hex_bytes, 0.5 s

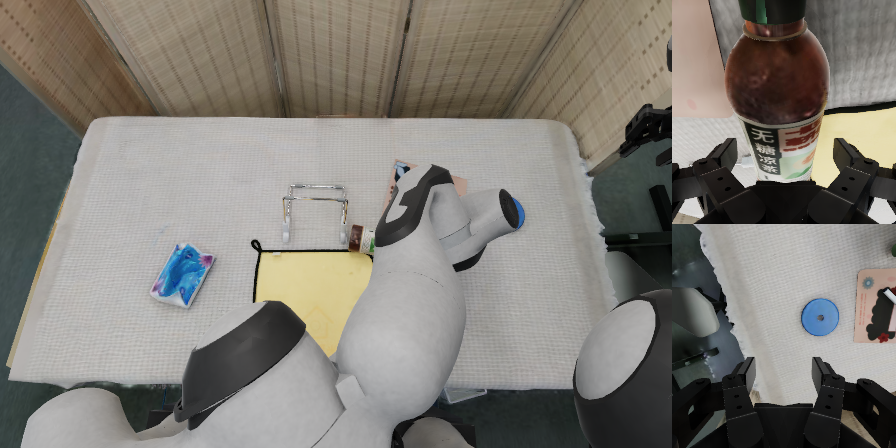R 527 526 335, 0 100 0, -95 0 30, 51. L 107 817 273, -55 83 10, -20 -2 -98, 85. Camera 863, 0 93 36, 100 0 0

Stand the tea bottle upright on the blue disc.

80080080080080080064C7FD8058787F97FC7F4799
